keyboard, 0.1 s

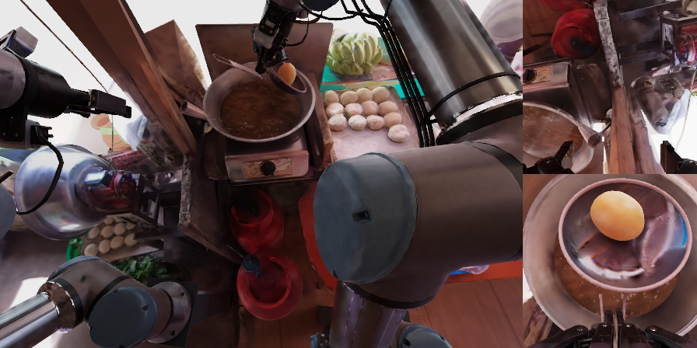R -23 417 555, -35 94 -1, 57 20 -79, 5. L -332 332 328, 8 87 49, -99 3 12, 88. Camera 759, -5 88 47, 100 5 0

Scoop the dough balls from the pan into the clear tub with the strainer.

R> r6 x5
